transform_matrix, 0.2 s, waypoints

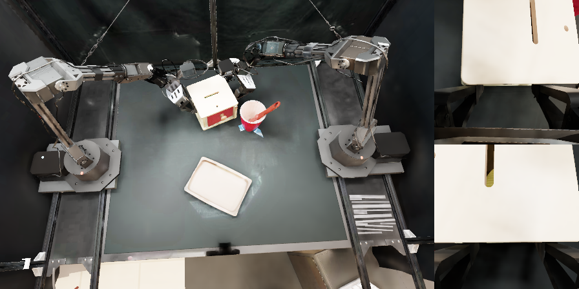R 260 -51 55, -21 50 -84, 93 35 -2, 67. L 205 97 61, -14 -61 -78, -87 -31 39, 67. Camera -305 9 926, 37 0 -93, -5 -100 -2
right matrix: -0.286 0.935 -0.211 0.260 0.787 0.355 0.504 -0.051 0.546 -0.022 -0.838 0.055; gripper: 0.067
left matrix: 0.479 -0.867 -0.138 0.205 -0.734 -0.309 -0.605 0.097 0.482 0.392 -0.784 0.061; gripper: 0.067

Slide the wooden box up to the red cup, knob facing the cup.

right matrix: -0.283 0.927 -0.248 0.257 0.770 0.374 0.518 -0.069 0.572 -0.044 -0.819 0.061
left matrix: 0.470 -0.878 -0.094 0.231 -0.696 -0.303 -0.651 0.048 0.543 0.371 -0.753 0.084
